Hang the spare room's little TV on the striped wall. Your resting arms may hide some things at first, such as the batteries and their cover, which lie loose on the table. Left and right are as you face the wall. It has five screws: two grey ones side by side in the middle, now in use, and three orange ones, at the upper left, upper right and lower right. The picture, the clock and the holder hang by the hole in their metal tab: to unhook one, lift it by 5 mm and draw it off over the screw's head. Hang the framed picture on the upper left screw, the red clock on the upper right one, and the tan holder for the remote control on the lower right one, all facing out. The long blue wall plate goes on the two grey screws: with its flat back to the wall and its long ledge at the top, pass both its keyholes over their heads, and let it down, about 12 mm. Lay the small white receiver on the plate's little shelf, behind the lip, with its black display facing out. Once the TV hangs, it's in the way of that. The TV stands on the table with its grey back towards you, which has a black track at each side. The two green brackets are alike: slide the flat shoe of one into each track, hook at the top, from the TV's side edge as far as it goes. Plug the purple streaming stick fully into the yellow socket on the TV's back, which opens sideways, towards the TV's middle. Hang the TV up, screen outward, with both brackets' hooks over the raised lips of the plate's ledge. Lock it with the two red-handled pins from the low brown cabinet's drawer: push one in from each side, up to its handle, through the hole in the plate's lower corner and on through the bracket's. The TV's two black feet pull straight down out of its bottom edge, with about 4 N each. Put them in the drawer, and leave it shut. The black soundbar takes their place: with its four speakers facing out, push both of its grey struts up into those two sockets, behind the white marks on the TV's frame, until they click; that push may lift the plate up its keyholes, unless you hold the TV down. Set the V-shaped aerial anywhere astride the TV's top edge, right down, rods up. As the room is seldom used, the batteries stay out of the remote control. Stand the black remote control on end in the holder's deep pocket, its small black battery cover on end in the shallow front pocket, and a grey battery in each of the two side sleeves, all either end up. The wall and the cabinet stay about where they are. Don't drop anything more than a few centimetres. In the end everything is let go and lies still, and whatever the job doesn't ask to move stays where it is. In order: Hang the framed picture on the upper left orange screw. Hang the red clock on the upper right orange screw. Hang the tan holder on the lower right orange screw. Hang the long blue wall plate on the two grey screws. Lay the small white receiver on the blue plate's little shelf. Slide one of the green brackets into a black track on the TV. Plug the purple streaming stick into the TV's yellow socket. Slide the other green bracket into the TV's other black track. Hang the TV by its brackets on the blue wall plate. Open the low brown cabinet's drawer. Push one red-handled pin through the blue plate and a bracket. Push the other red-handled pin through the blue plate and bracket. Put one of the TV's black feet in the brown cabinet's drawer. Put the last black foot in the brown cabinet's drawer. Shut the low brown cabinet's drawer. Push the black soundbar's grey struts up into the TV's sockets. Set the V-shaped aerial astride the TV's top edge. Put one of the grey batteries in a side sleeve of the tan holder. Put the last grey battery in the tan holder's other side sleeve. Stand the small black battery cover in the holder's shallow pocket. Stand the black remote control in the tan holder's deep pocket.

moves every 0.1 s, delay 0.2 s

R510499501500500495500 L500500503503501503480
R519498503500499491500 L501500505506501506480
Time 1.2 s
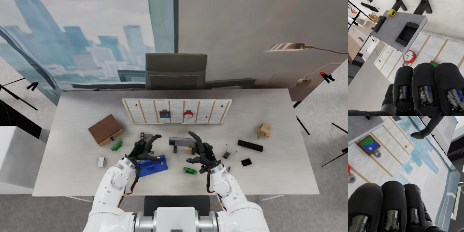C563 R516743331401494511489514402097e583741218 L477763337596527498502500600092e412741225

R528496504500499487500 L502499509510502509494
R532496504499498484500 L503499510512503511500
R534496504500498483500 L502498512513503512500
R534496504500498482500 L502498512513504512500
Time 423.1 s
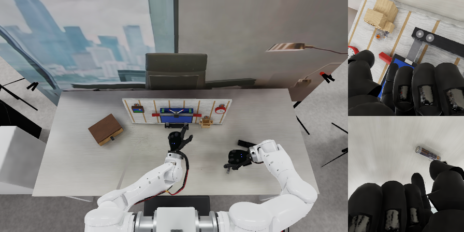C563 R577799319482586453593500464018e615713271 L519774364583530548455483588032e430747267

hold
hold
R500503500
R500506500
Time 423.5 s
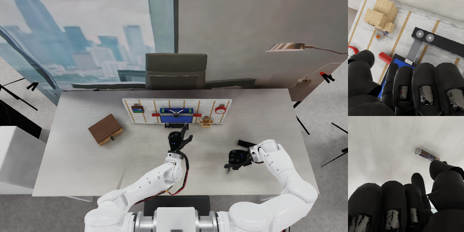C563 R578799319482586453593500464018e615713271 L519774364583530548455483588032e430747267

R500506499
R499506499
R499507499
R499506499e500496506
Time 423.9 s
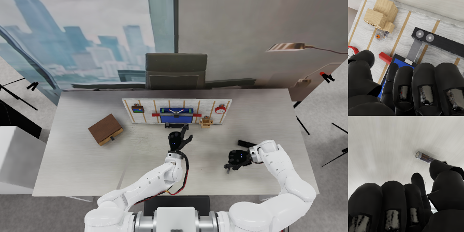C563 R578801320482587453593500464018e614714272 L519774364583530548455483588032e430747267

R500506499e500496506
R502507500
R500505501
R499505499
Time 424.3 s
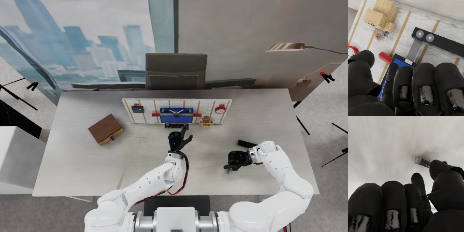C563 R578803319482586453593500464018e613714274 L519774364583530548455483588032e430747267

R500507499
R500506499
R499505499e499497505
R499504499e500496505
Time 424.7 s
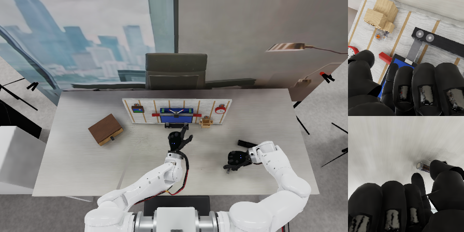C563 R578805320482587453593500464018e612715275 L519774364583530548455483588032e430747267

R501504500
R501503501
R500503500
R500500500
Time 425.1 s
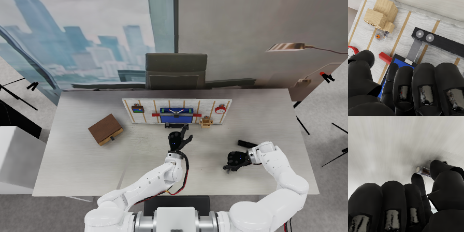C563 R578806319482586453593500463019e611715277 L519774364583530548455483588032e430747267

hold
R500499500
hold
hold
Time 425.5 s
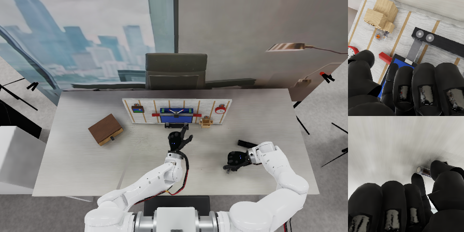C563 R578806320482587453593500464019e611715277 L519774364583530548455483588032e430747267

R500500499500500500480
R500500499500500500480
hold
hold
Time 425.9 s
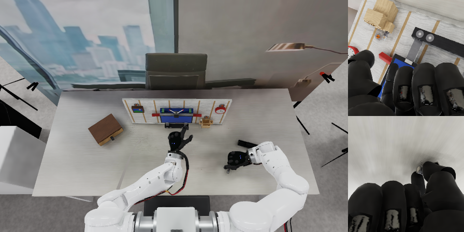C563 R578806320482587453593500464007e612714276 L519774364583530548455483588032e430747267

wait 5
R500488500
R500475500
R499463508505499500496
R498458514510497500496
R496457520514496500496
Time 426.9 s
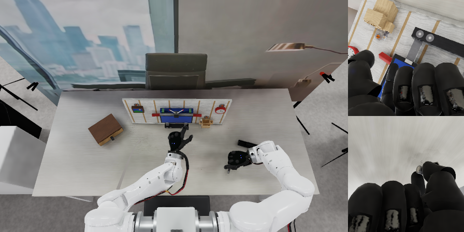C563 R577799320483587454593500464007e616709273 L519774364583530548455483588032e430747267

R494459524517495499496
R492460525519494499496
R492459525519494500496
R493460525518494500496
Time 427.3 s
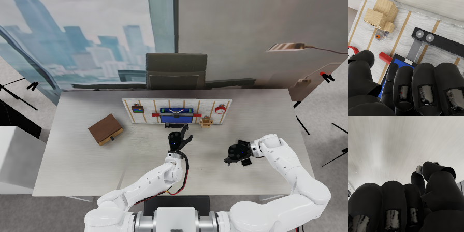C563 R574783328486595474596506472007e621701269 L519774364583530548455483588032e430747267

R493461525519494499496
R492464525519494499496
R492467524519493499496
R492473525519494499496
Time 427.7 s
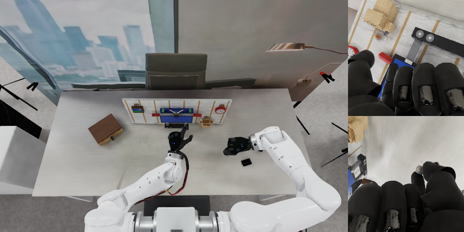C563 R571768337488599498598512483007e623696266 L519774364583530548455483588032e430747267

R491477525518494499496
R491484524518494499496
R490487524519494500496
R490493523518493500496
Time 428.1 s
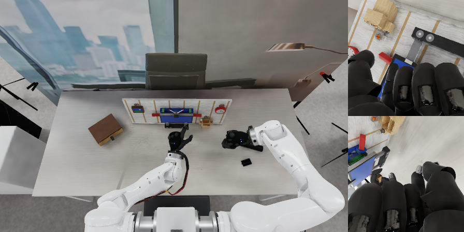C563 R567760347488597523599513496007e623694267 L519774364583530548455483588032e430747267

R490498523518493499496
R490504524518494499496
R491508524517495500496
R491515523516494500496
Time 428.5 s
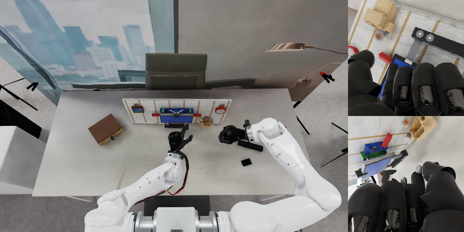C563 R564759356486587548599511509007e622697269 L519774364583530548455483588032e430747267

R490519522517494499496
R489523521517494499496
R490524521516494500496
R490525521516494500496
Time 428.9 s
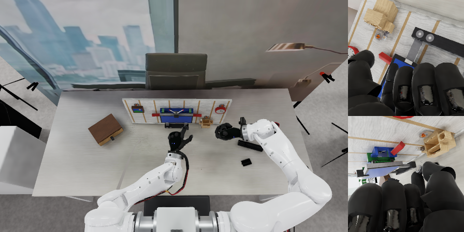C563 R560765366482572567598506520007e618702274 L519774364583530548455483588032e430747267

R490524521516495499496
R493515512508497500496
R494512512505498500496
R496511516507497500496
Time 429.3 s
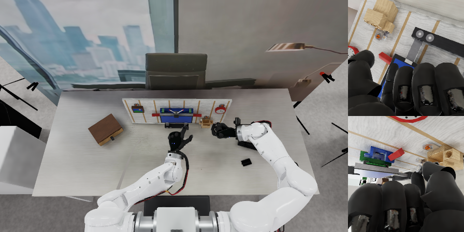C563 R557773373477557579596501528007e612709280 L519774364583530548455483588032e430747267

R495511516507498500496
R497506509504499500496
R498503508
R500503510
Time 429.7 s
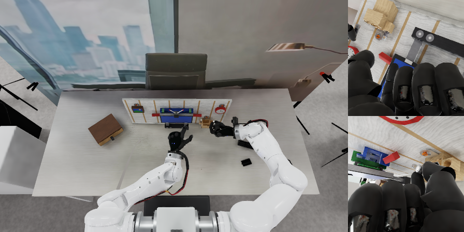C563 R556776378475550583595498530007e608712284 L519774364583530548455483588032e430747267

R500502511
R499501509
R499501508
R499501508501499500496
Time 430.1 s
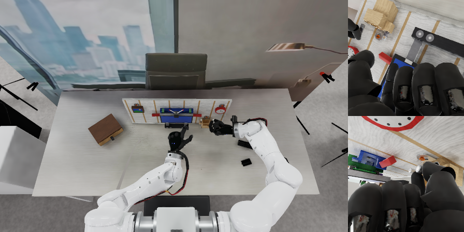C563 R556778382475550583595498530007e605714287 L519774364583530548455483588032e430747267

R500501509
R500500507
R499499504
R500498502
